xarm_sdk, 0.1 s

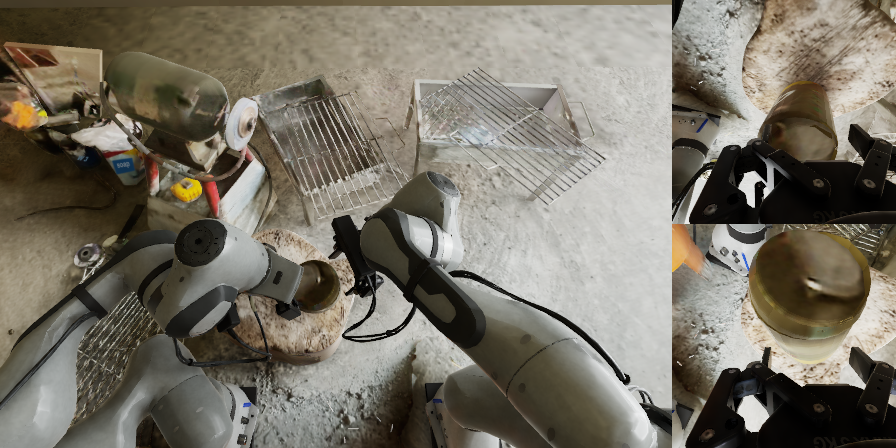R 248 6 314, -13 51 -85, 92 38 9, 88. L 204 111 365, 18 -25 -95, 92 38 8, 88. Camera -103 29 1158, 50 -2 -87, -2 -100 1
right.set_servo_cartesian([247.8, 6.3, 313.9, 174.3, -31.4, 115.4])
right.set_gripper_position(850)
left.set_servo_cartesian([204.0, 110.7, 365.1, 175.4, 17.6, 110.8])
left.set_gripper_position(850)

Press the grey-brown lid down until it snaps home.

left.set_servo_cartesian([203.1, 111.7, 370.0, 175.5, 17.5, 110.8])
